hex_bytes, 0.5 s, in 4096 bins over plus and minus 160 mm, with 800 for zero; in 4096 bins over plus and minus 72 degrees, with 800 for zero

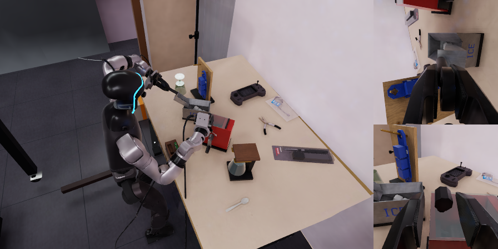R 98 780 695, 36 6 93, 93 -5 -35, 36. L -100 789 895, 78 47 -42, -48 87 9, 15. Camera 965, 0 77 64, 100 0 0

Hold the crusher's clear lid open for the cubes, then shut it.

80680D7FC7FC803804D4A800800800800800800FFF
